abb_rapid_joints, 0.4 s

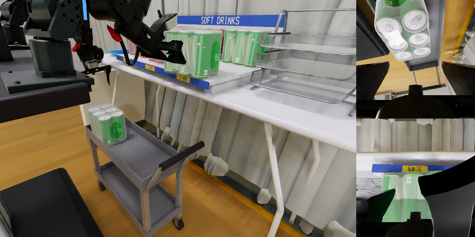R joints 17 96 12 53 15 10, 327 -202 98, 84 -2 -55, 2 100 -1, 86. L joints 16 138 46 -3 36 122, 243 221 -71, 2 -60 -80, 98 -16 14, 86. Camera -86 -667 205, 61 65 -45, 73 -68 2
T_ROB_R: MoveAbsJ [16.9,95.6,11.9,53.0,15.4,9.9], vmax, fine, tool0;
T_ROB_R: g_MoveTo 85.6;
T_ROB_L: MoveAbsJ [16.2,138.1,45.5,-3.5,36.3,122.1], vmax, fine, tool0;
T_ROB_L: g_MoveTo 85.6;

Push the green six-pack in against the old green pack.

T_ROB_R: MoveAbsJ [13.3,100.2,21.9,53.0,13.5,8.1], vmax, fine, tool0;
T_ROB_L: MoveAbsJ [18.1,140.9,46.1,-2.1,35.2,120.7], vmax, fine, tool0;
